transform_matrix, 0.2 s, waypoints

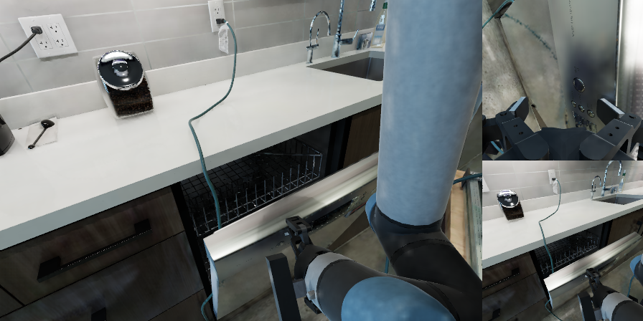R 348 167 -141, 55 -50 -67, 50 -44 74, 85. Camera 236 441 285, 53 -65 -55, -81 -59 -9
matrix: 0.666 0.502 0.552 0.348 0.746 -0.442 -0.497 0.167 -0.006 0.743 -0.669 -0.141; gripper: 0.085

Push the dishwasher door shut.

matrix: 0.656 0.509 0.558 0.364 0.755 -0.436 -0.490 0.160 -0.006 0.742 -0.670 -0.136
